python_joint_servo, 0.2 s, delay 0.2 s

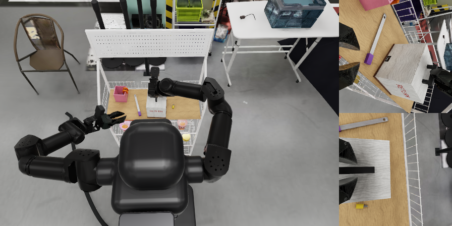R joints -91 -18 105 -84 -153 11 -68, 561 -4 180, 42 -3 -91, -7 -100 0, 21. L joints -44 77 -85 -106 61 -6 -14, 458 210 104, 54 -69 -48, -77 -64 4, 21. Camera -196 -49 1268, 50 -3 -87, -3 -100 2
right.servo_j([-1.585, -0.318, 1.826, -1.471, -2.664, 0.199, -1.183])
right.gripper.move(0.021)
left.servo_j([-0.764, 1.345, -1.475, -1.846, 1.070, -0.100, -0.241])
left.gripper.move(0.021)

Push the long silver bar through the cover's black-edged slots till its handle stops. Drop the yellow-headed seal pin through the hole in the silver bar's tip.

right.servo_j([-1.624, -0.339, 1.800, -1.511, -2.699, 0.209, -1.226])
right.gripper.move(0.027)
left.servo_j([-0.848, 1.307, -1.426, -2.012, 1.332, 0.249, 0.063])
left.gripper.move(0.030)
